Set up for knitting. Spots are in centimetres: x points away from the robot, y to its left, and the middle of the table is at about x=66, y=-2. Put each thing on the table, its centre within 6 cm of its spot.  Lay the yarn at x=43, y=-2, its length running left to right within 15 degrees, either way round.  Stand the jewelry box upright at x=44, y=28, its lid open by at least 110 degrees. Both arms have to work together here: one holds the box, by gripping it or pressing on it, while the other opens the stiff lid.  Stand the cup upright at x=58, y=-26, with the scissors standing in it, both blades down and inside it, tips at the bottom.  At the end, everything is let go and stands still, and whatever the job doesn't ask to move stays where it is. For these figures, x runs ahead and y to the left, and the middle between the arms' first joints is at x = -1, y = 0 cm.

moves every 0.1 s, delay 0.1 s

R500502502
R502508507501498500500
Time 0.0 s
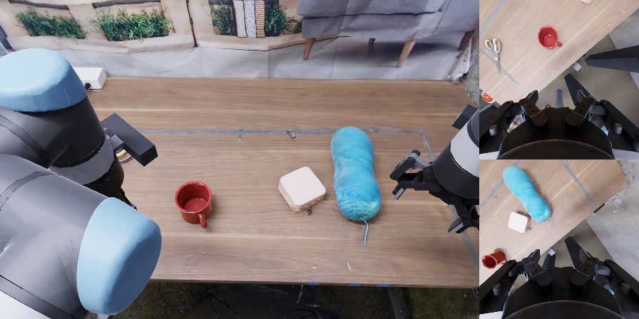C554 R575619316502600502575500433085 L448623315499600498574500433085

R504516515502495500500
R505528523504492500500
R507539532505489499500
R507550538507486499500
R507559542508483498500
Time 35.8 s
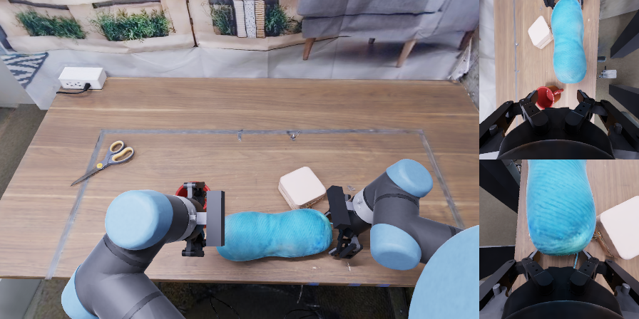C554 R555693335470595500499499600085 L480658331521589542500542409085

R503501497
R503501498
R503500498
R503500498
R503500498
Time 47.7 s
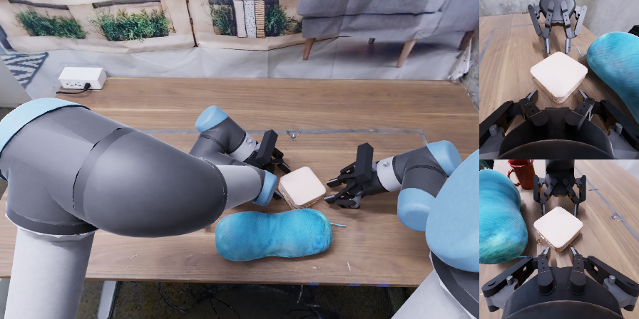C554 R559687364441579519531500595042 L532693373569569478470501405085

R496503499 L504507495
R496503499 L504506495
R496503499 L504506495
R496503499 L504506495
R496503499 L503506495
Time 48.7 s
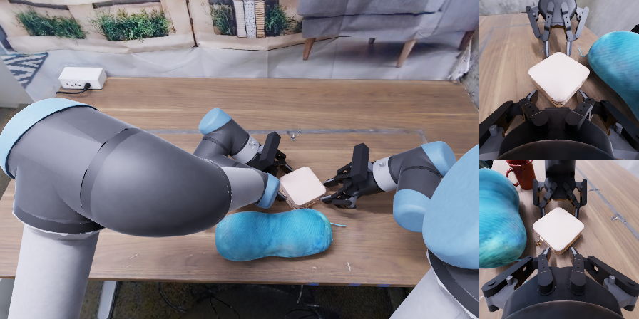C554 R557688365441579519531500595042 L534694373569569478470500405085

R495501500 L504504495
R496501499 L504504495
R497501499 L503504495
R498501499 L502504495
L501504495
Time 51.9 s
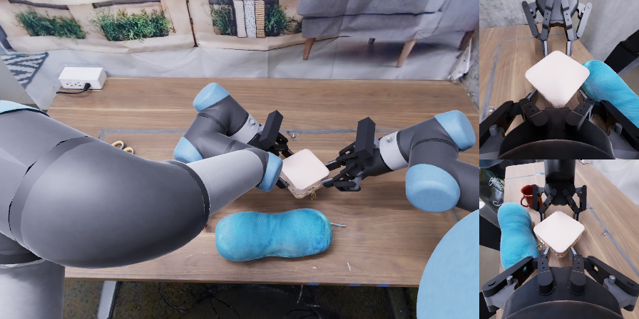C554 R552665364441579518531501595042 L531673371568570477469499405085

R475493497500502500500 L477490499
R478494497 L480491498
R478495497 L480492498501502499500
R478496497 L479493498
R477497497501502500500 L478494498
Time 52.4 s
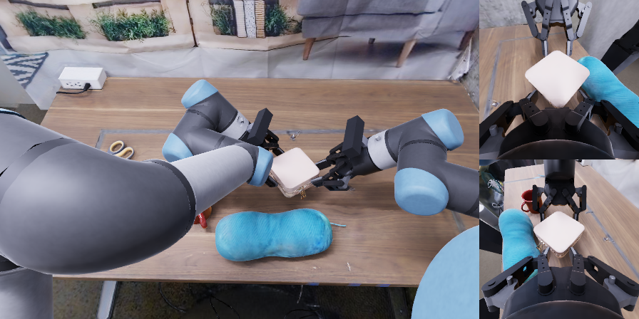C554 R545664363441579519532501595042 L525672370568570476468499405085

R476498496 L477494498501502499500
R475498496 L476494497
R475498496 L476494497
R475498496500502500500 L476494497500502499500
R479498497 L480495498
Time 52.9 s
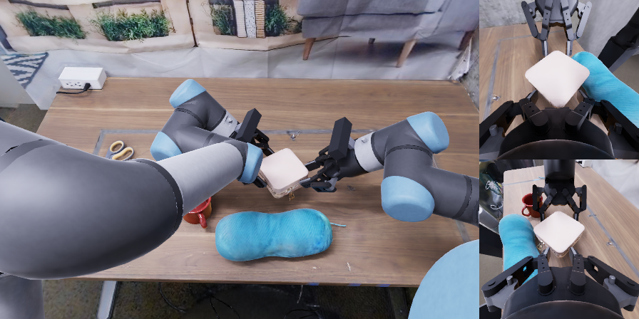C554 R539664362442579520534501594042 L519671370567570476466500406085

R479498497 L480495498
R478498497 L480495498
R477498497501501500500 L479495497500502499500
R476498496 L477494497
R476498496501502500500 L477494497
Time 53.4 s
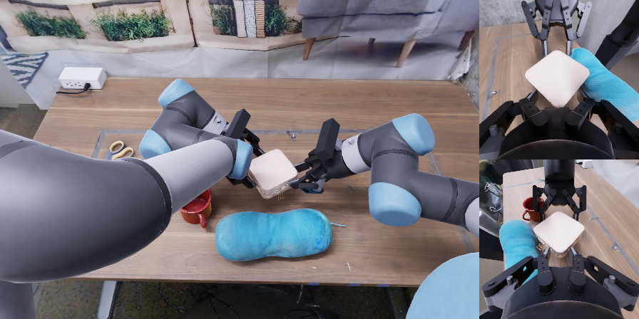C554 R532663362442579521535501594042 L512671369567570474465500406085

R475498496 L477494497500502499500
R475498496 L477494497
R479498496 L480495498
R479499497500502499500 L480495498501502499500
R479499496 L480495498
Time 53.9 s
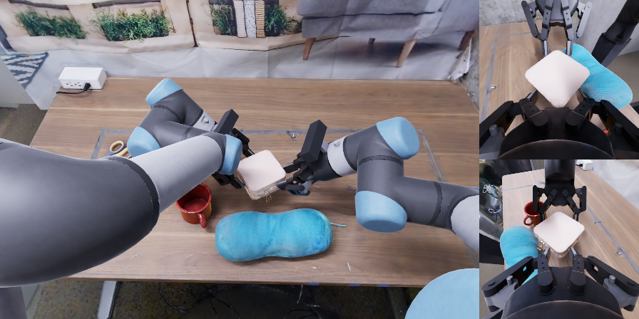C554 R525663361442579522537501593042 L505671369567569473463499407085

R477500496 L478495498
R476500496 L477495497501502500500
R476500496500502500500 L476495497
R475500496 L476495497
R475500496 L476495497500502500500
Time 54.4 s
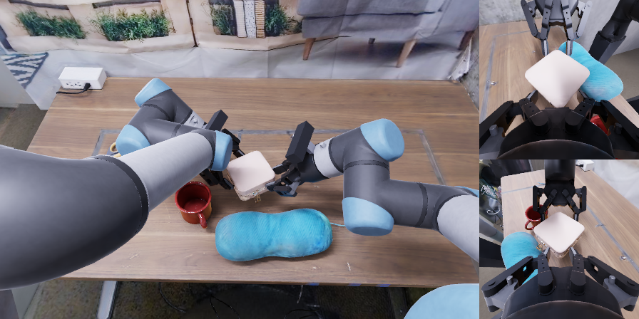C554 R518663360443579523538501592042 L498671368566570472462500408085

R479500497 L480495498
R479500496 L480495498
R480500496500502500500 L480494498
R479499496 L480494498501502499500
R478499496 L479493498
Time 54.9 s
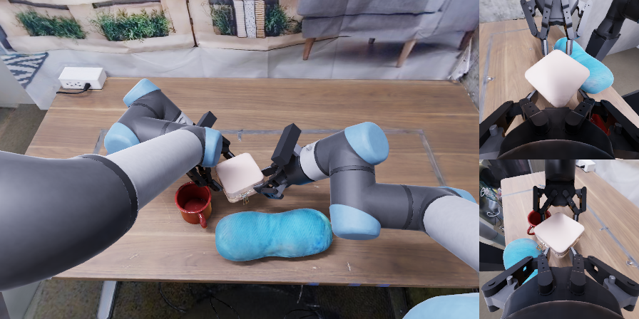C554 R511663358443579523539501592042 L491672367565570471460499408085

R477499496 L478493498
R477499496501502500500 L477493498
R476499496 L477493498501502499500
R480500497 L481493499
R481500496 L481493498
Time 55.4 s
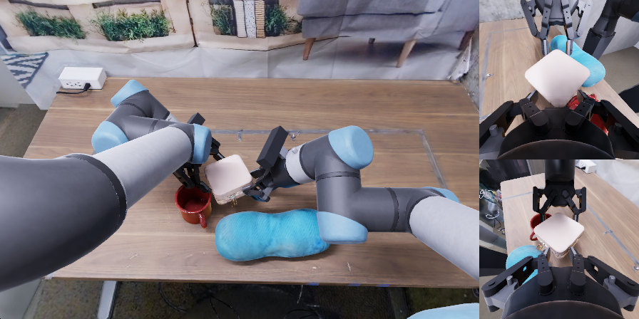C554 R504663357443579524541501591042 L484672366565569470459499409085

R481500495501502500500 L481493497
R480499494 L480493496501502499500
R479499493 L479493496
R478500493500502499500 L479493495
R478500493 L478493495501502500500
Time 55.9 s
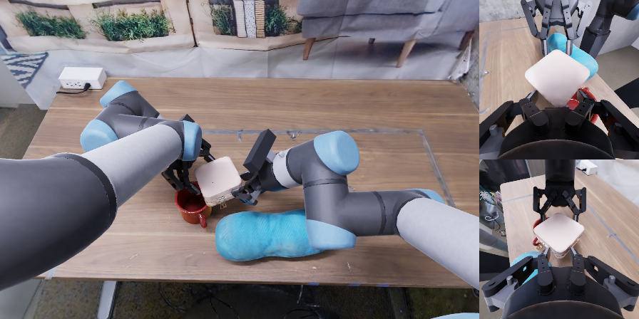C554 R498663355444579526542501591042 L478672364565569468457499410085

R478500493500502499500 L478493495
R481499494 L482493496
R481499494 L482493496
R481499493501502500500 L482493495501502499500
R480499492 L481493494
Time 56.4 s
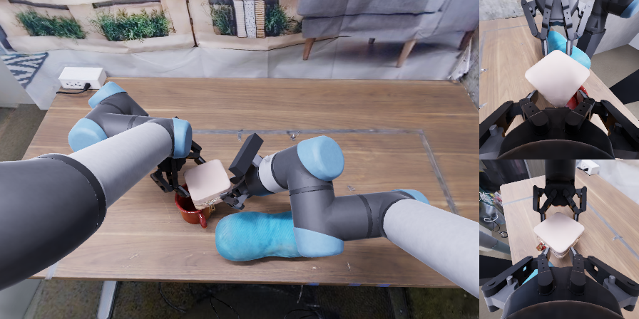C554 R492663353445579526544501590042 L473672362564569467456499410085

R479499491 L480494493
R478499490500502500500 L479494493
R478499490 L479494492501502500500
R478500490 L479494492
R481500491 L482494492
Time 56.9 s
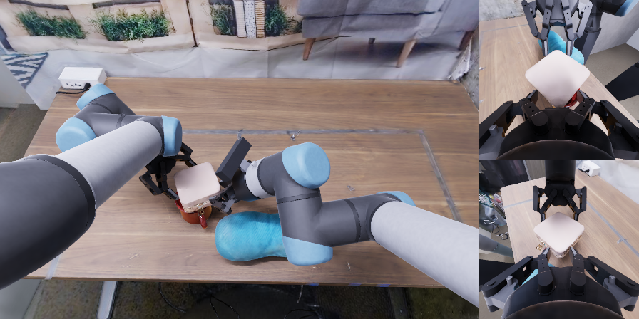C554 R486663350445579528545501589042 L467671360564569466454499411085

R481500491500502500500 L481495492
R480499490 L481495492501501499500
R479499490 L480495491
R478499489 L480495490501502499500
R478499489501502500500 L479496490
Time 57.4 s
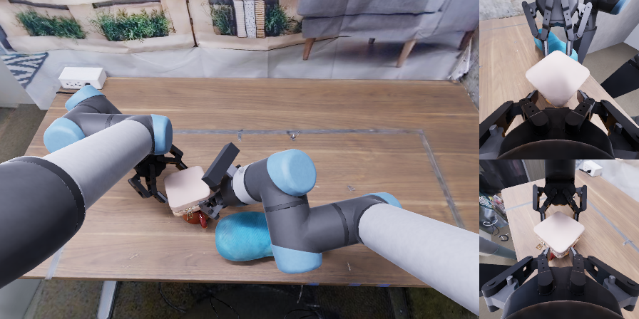C554 R480663347445579528547501588042 L461671358563569466453499412085

R477499489 L479496490
R477499489 L479496490
R480499490 L481496491
R480499490500501500500 L481496491501501500500
R480499490 L481496491
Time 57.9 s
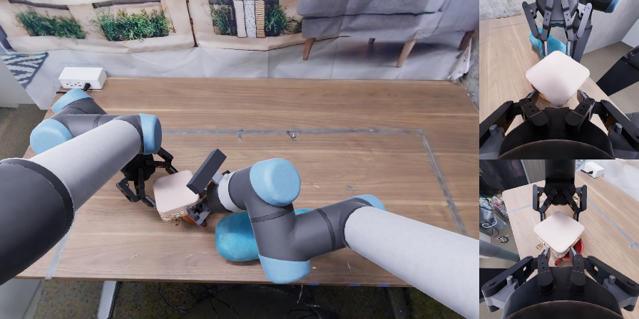C554 R473663344446579530549500587042 L454671354563569465451500413085

R479499490500502500500 L480496490501502500500
R478499489 L480496490
R477499489 L479496490
R477498489 L479496490500502499500
R477498489500501500500 L479496490
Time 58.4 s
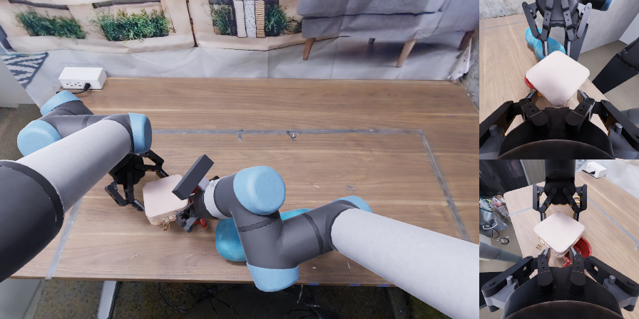C554 R467663340447579530550501587042 L448671351562570464450500413085

R480498491 L481496491
R480498491500502500500 L481495492
R480499491 L481495493501501500500
R479499491 L480495493
R478499491 L479496493501502500500
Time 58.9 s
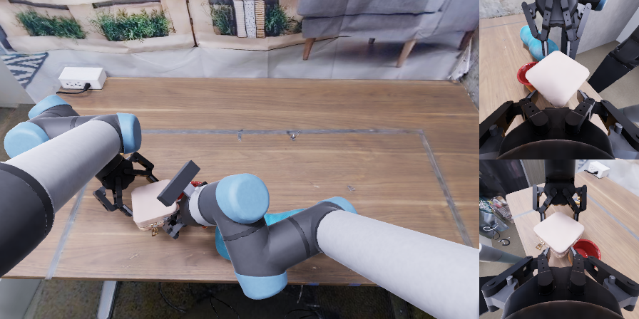C554 R461664337447579530551501586042 L442671348562569462449499414085

R477499490501502500500 L479496492
R477499490 L479496492
R481499492 L482495494
R481500492 L482497494501501500500
R481502492501501501500 L482498494
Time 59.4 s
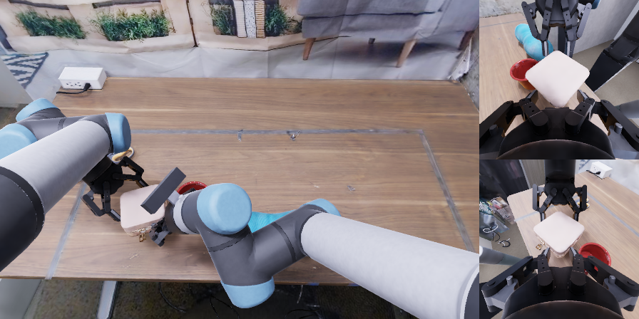C554 R454664334448579531553501585042 L436672345561569461447499415085

R480503492 L481500494501502500500
R479504492501502501500 L481501494
R481508493 L483505495
R484512494 L485510496
R488511496 L489509497
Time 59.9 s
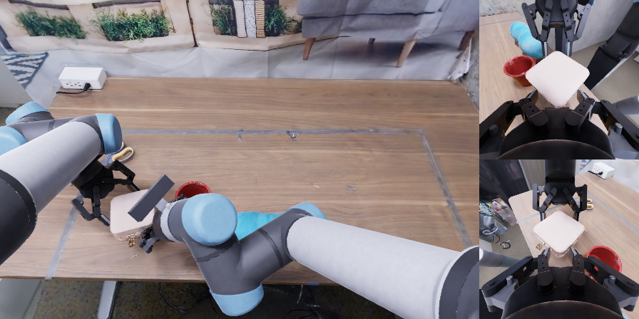C554 R449665331448579532554501584042 L431673343560569460446499416085

R492514498 L493513499
R494517499 L496516499
R496515500 L498515499
R497517500 L499518499
R498519499 L500519499
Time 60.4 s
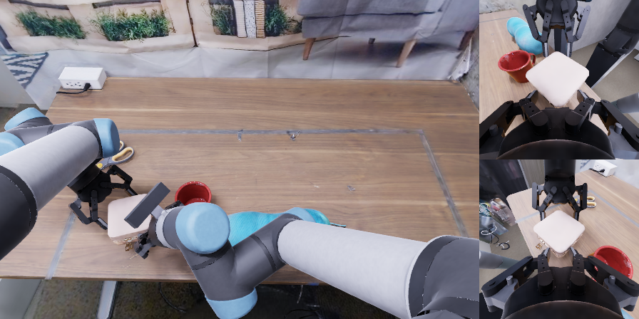C554 R447670330448579533555501584042 L428677342560570461445500416085

R499517499 L500517499
R499518499 L501518499
R499517499 L501518499
R499517499 L501518499
R499517499 L501517500
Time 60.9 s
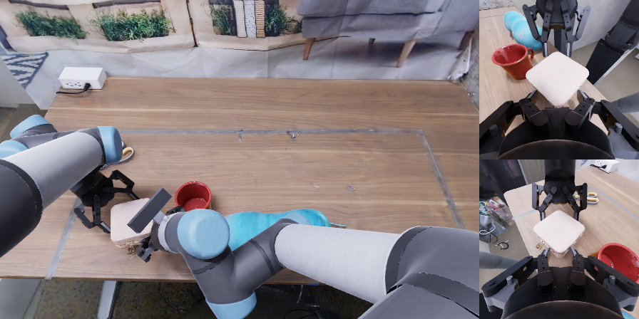C554 R447676330448579533555501584042 L428683342560570461445500416085

R499516500 L501516500
R499515500 L501515500
R499513500 L501514499
R499510499 L501511499
R499509499 L501509499
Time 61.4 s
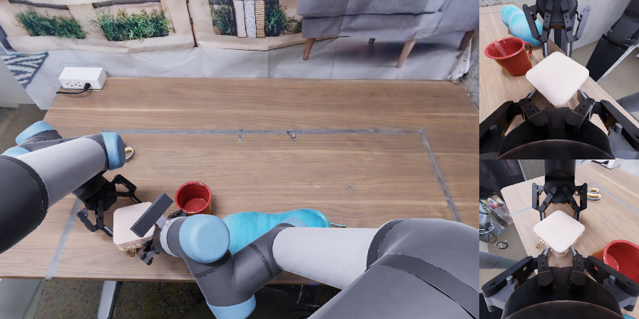C554 R447681330448579533555501584042 L428688342560570461445500416085

R499508499 L501508499
R499508499 L501508499
R499508499 L501508499
R499507499 L501507499
R499507499 L501507499
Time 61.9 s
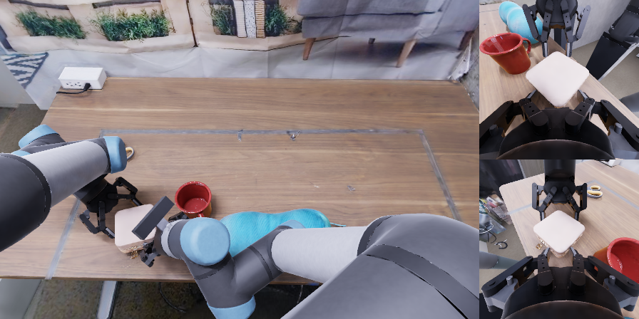C554 R447683330448579533555501584042 L428690342560570461445500416085

R499506500 L501506500
R499506500 L501506500
R499504500 L501504500
R499503499 L501504499
R499503499 L501503499
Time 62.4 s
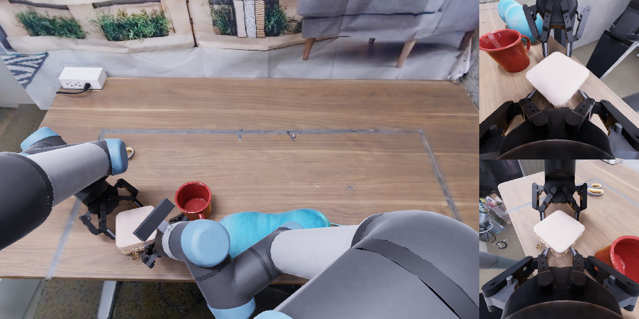C554 R447685330448579533555501584042 L428692342560570461445500416085

R499503499 L501503499
R499503500 L501503499
R499503500 L501504500
R499504500 L501504500
R499504500 L501504500
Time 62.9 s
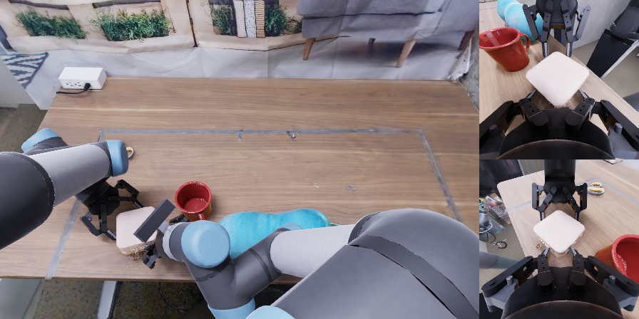C554 R447686330448579533555501584042 L428693342560570461445500416085

R499504500 L501504499
R499503500 L501504499
R499503500 L501504499
R499502500 L501504499
L501503499
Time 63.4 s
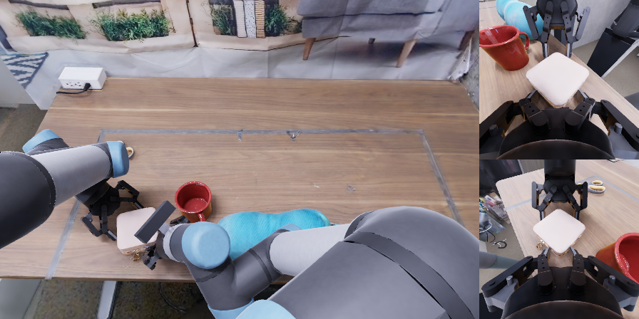C554 R447688330448579533555501584042 L428694342560570461445500416085

L501502499
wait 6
L501501499
R499499500 L500500500
R499498500499500500500
R499497500
R499496500497500499500
R499494500495500499500
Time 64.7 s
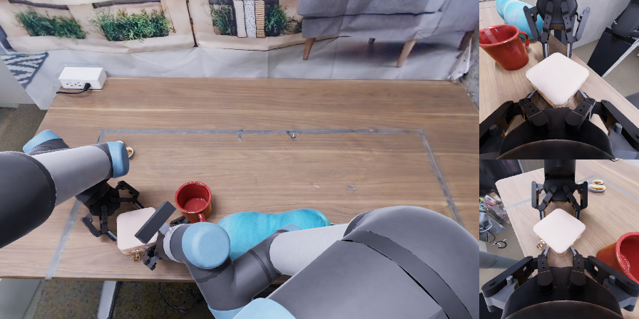C554 R447688330448579533555501584042 L428695342560570461445500416085

R499492501493500499500
R499490501491500499500
R498488502490500500500
R498486503489500500500
R498485504489500500500
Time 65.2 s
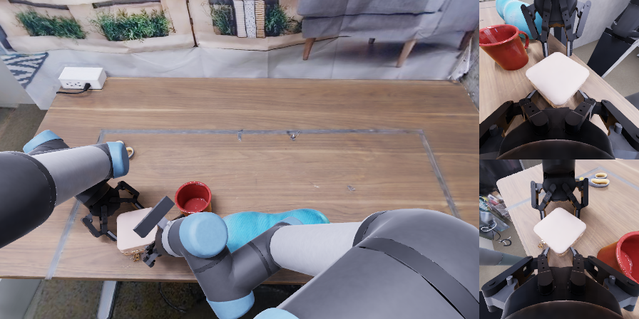C554 R447687330450582526555507583042 L428695342560570460445500416085

R498485505489500500500
R498484506489500500500
R498484506490500500500
R498484506490501499500
R497484507490501499500
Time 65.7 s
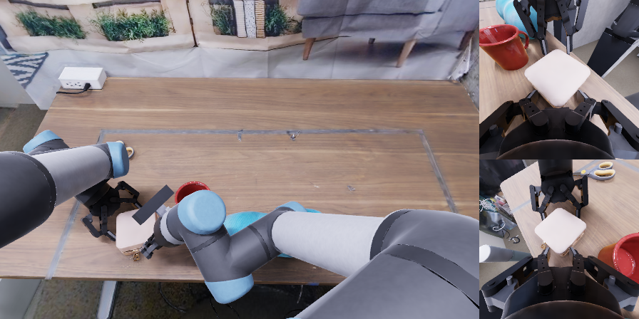C554 R446685330450585517555516582042 L428695342560570460445500416085

R497484507490501499500
R497484508490501500500
R497484508490501500500
R497484509490501500500
R497484509489501500500
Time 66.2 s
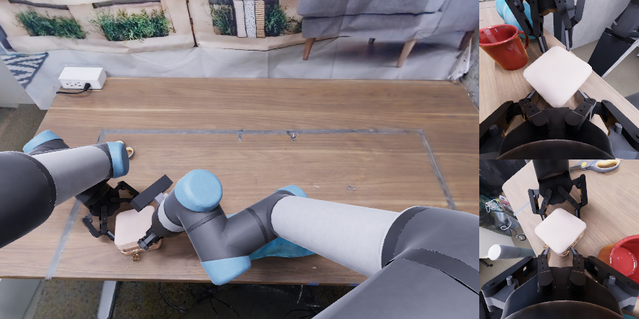C554 R446682331452587507556524579042 L428695342560570460445500416085

R497484509489501500500
R497484510490501500500
R497484510490501500500
R497484511490501500500
R497485511490501500500
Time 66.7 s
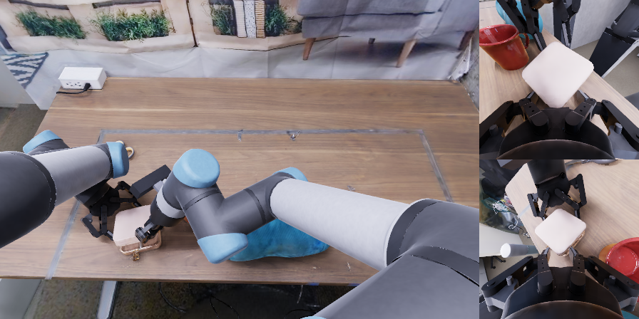C554 R445679332453588496557534575042 L428695342560570461445500416085

R497485511490501500500
R497487511490501499500
R497488511490501499500
R497488511490501499500
R497489511491501499500
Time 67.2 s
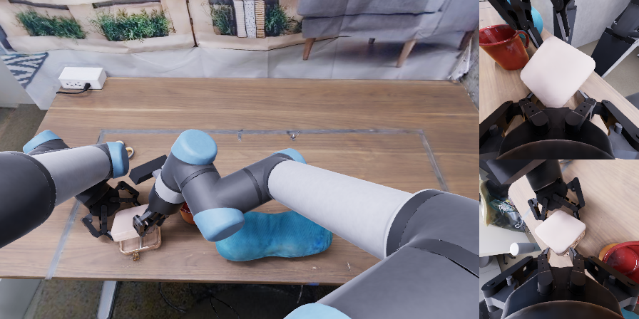C554 R445676334454588486558541570042 L428695342560570461445500416085

R497490511491501500500
R498492509493501500500
R498493508495500500500
R499494507497500500500
R499496506
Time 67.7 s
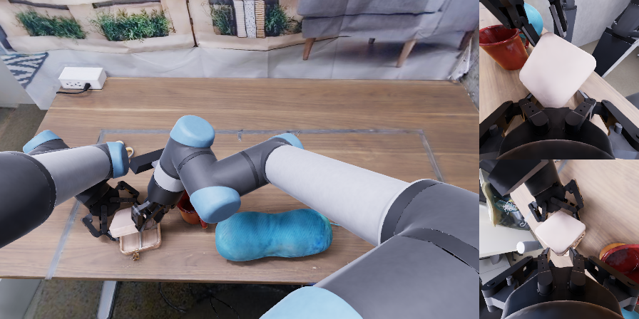C554 R444674336455587478559547565042 L428695342560570461445500416085

R501496504499500501505 L499500501
R502497503500500501505 L498500501
R505496501500500501510 L496499503
R508496499500500501510 L494499504
R512495496501500500505 L489497507
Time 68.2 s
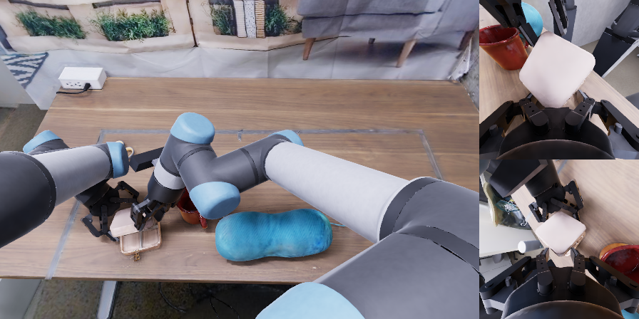C554 R444674336455586477559548565047 L428695342560569460445500416085

R516494494502500500505 L484495510
R518494492503500500500 L481494512
R516494494 L483494511
R513496494506499500500 L482493511501499500475
R511497494509499499500 L481492512501499501475
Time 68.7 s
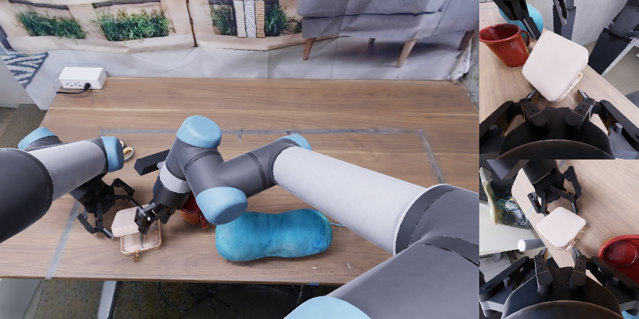C554 R448673334455586477559548565052 L425694344560569460445499416085

R509498493512498499500 L480491512502498501475
R507499493513498499500 L480491512
R506500491516497499495 L479490510502495501465
R504501489520497498495 L478489507501493501478
R504501489520497498495 L479489505501492501480
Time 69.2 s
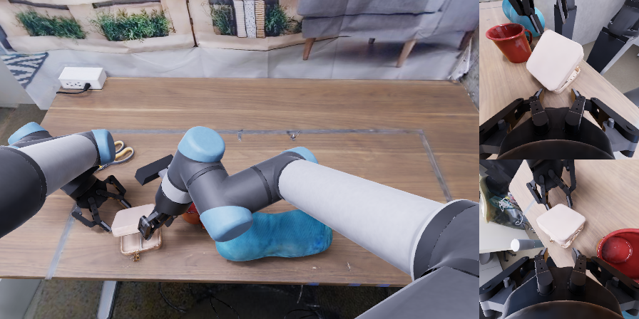C554 R450673331456589485558541571052 L420692347561570462447500415060

R503501489521496498490 L481490499501488502463
R503501488522496498500 L482489494502485502473
R503502488522496498500 L484490490502482502484
R502502489521498498494 L487491485502480502472
R501501490520499498500 L489491482501479502481
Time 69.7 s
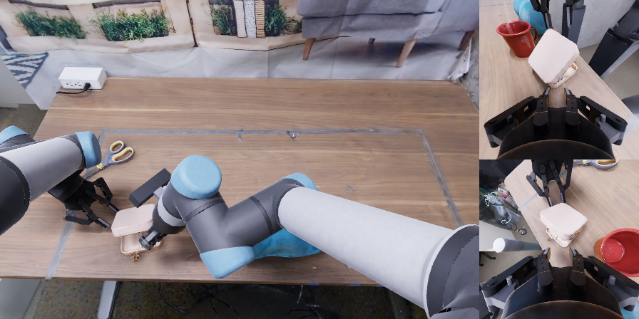C554 R451675327459591504556522580042 L414690346564571470458500409027

R500501490519501499500 L491492480501479502488
R498500492517504499500 L494492479501479502481
R496500494515507500500 L497493478501479502489
R495500495513509500500 L499493477501479502493
R496501497510509500500 L500494482501483501493
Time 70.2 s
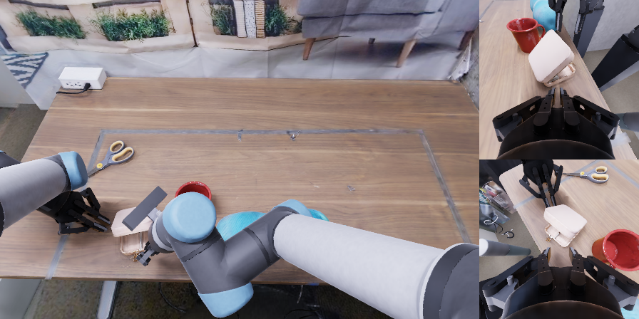C554 R450675324460589520557507582041 L412689341567573483476499403011

R495501498507511501500 L502495481501484501495
R494501499506513501500 L503495481501484501500
R492502500505514501500 L504496480501484501500
R492502500504515501500 L505496481501484501500
R491502501504516502495 L505496482500485501500
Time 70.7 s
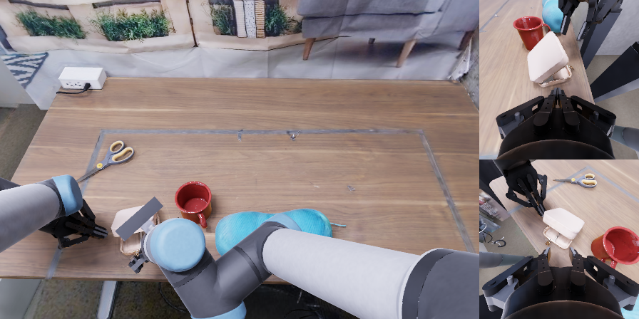C554 R448676323463587533567500575041 L413688334568574497496500400002

R491501501504516502495 L505496483500486500500
R491500502503516502495 L505496484500487500500
R491500502503515502490 L504496485501488500498
R493500502503512502500 L503496488501490500498
R492500502503513502500 L502497492501493500498
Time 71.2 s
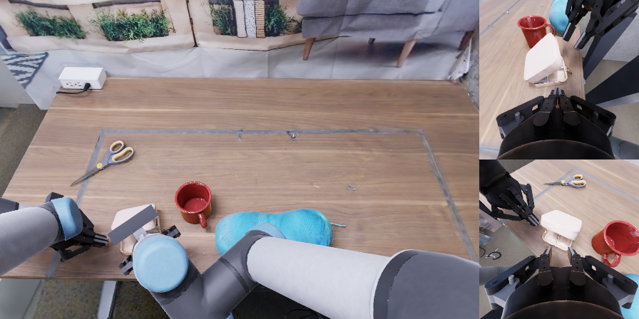C554 R445677323467585542578499563036 L415687329567574506510499400002

R492500502503514502500 L501497495501496500498
R491500502503515502500 L500497498
R491500502503515502500 L499497499
R493499502503512502500 L499497499
R493499502503511502500 L499498500
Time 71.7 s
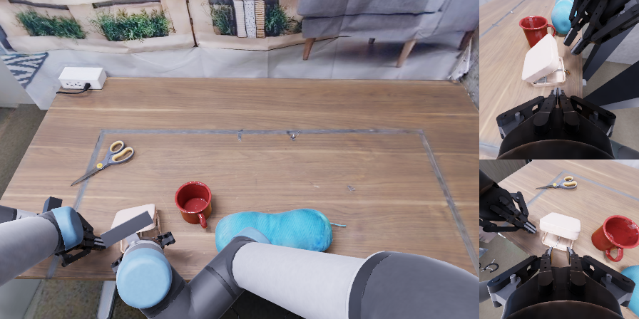C554 R443677323472583548586499551030 L416687328567574509514500401002

R494499502503510502500 L499498500
R494499503503510501500 L499498500
R494499503502510501500 L499498500
R495499503502510501500 L499498500
R495499502502509501500 L499498500
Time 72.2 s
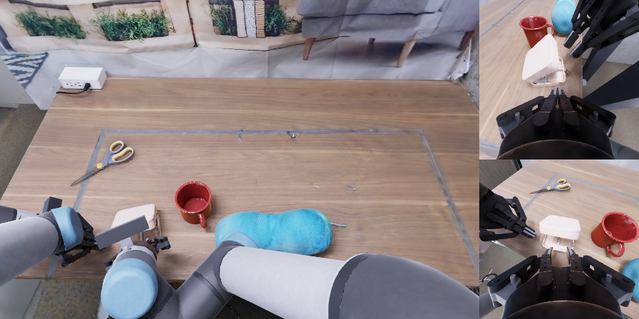C554 R441678323476582553591499542030 L416687328567574510514500401002

R496499502502508501500 L499498500
R496499502502507501500
R496500502502507501500
R496500502501507501500
R496500502501507501500
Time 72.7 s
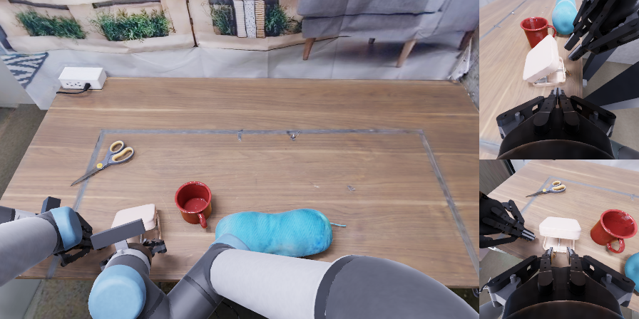C554 R439678323480580556594500534030 L415686328567574510515501401002

R497499502501507501500
R497499502502506501500
R497499502502506500500
R497499502502506500500
R497499501502506500500
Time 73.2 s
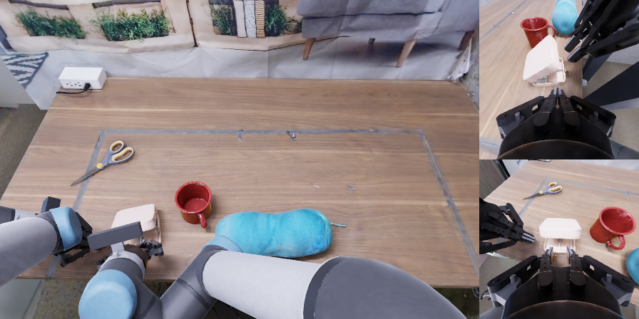C554 R438678323482580558596501529030 L415686328567574510515500401002

R497499501501505500500
R498499501501504500500
R499499502
R500499502
R500499502
